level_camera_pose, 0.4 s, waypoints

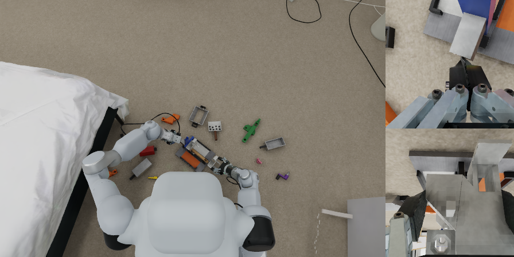R 128 1425 294, -57 69 45, -63 -1 -78, 69. L -79 1423 436, 49 87 8, -31 26 -92, 0. Camera 1495, 0 94 34, 100 0 0
R532856324443569545437499422069 L480856359549587508469526408000

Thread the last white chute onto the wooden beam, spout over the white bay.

R532856324443569546437499422056
